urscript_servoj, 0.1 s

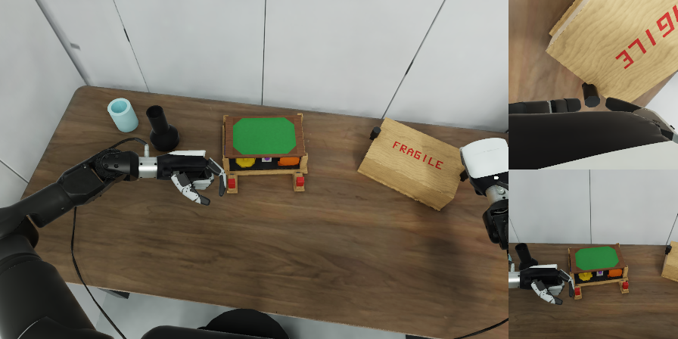R joints -31 -70 50 7 -42 17 -2, 509 -481 107, 26 -17 -95, 90 40 17, 29, tips -56 128 170, -53 175 166, -39 119 98, -57 126 97, -77 128 95. L joints -40 55 -56 4 -43 -8 -36, 341 119 139, -74 -68 0, 68 -74 -2, 22, tips 55 133 170, 51 176 163, 41 124 102, 57 127 101, 77 129 98. Camera 37 -9 846, 48 6 -88, 13 -99 0
servoj([-0.5358, -1.2175, 0.8709, 0.1175, -0.7251, 0.3006, -0.0387]) # right
rq_move(176) # right
set_thumb([-0.056, 0.128, 0.170]) # right
set_index([-0.053, 0.175, 0.166]) # right
set_middle([-0.039, 0.119, 0.098]) # right
set_ring([-0.057, 0.126, 0.097]) # right
set_little([-0.077, 0.128, 0.095]) # right
servoj([-0.6993, 0.9595, -0.9815, 0.0710, -0.7524, -0.1434, -0.6270]) # left
rq_move(195) # left
set_thumb([0.055, 0.133, 0.170]) # left
set_index([0.051, 0.176, 0.163]) # left
set_middle([0.041, 0.124, 0.102]) # left
set_ring([0.057, 0.127, 0.101]) # left
set_little([0.077, 0.129, 0.098]) # left

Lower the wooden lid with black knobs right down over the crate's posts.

servoj([-0.5317, -1.1968, 0.8754, 0.1553, -0.7362, 0.2899, -0.0567]) # right
rq_move(158) # right
set_thumb([-0.056, 0.129, 0.170]) # right
rq_move(177) # left
set_index([0.051, 0.176, 0.162]) # left
